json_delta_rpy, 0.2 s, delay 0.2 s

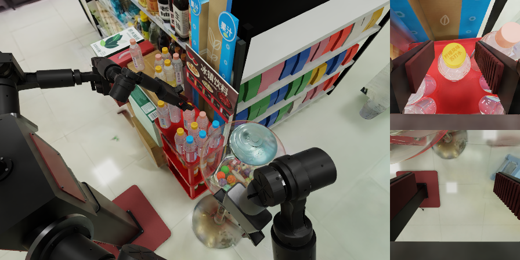R 329 -462 352, 1 2 -100, -2 -100 -2, 86. L 562 29 209, 56 -10 -82, -18 -98 0, 49. Camera 182 -476 1038, 32 39 -86, 76 -65 -1

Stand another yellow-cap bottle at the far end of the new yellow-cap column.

{"left": {"position": {"x": 0.1, "y": -0.4, "z": -4.7}, "rotation": {"roll": -0.1, "pitch": 0.0, "yaw": 0.4}, "grip": 0.25}}
